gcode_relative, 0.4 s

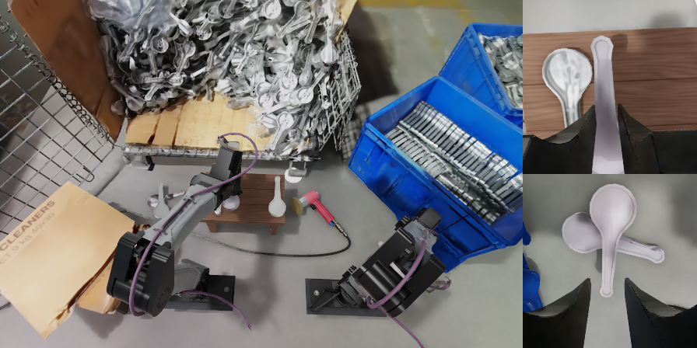R 121 -397 108, -17 -35 -92, -53 82 -22, 31. L 301 136 212, 63 -2 -77, -1 -100 2, 21. Camera -126 28 1006, 51 2 -86, 3 -100 0

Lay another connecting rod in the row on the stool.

T1 G91 G1 X-1.2 Y-0.1 Z-1.1 A0.1 B-0.1 C-0.4 S31.2
T2 G91 G1 X0.3 Y1.0 Z-1.7 A0.2 B0.3 C0.2 S0.0
